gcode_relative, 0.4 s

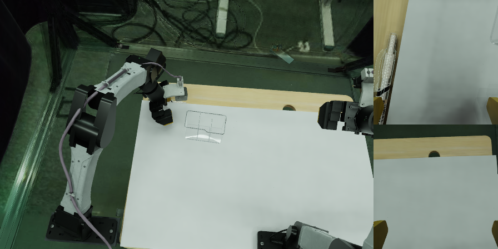R 275 -358 323, 50 -2 -87, -2 -100 1, 94. L 422 94 14, -9 -42 -90, -97 -18 19, 93. Camera -50 4 923, 42 2 -91, 8 -100 1

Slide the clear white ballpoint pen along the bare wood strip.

T2 G91 G1 X0.2 Y0.0 Z0.0 A0.0 B0.0 C0.0 S94.0
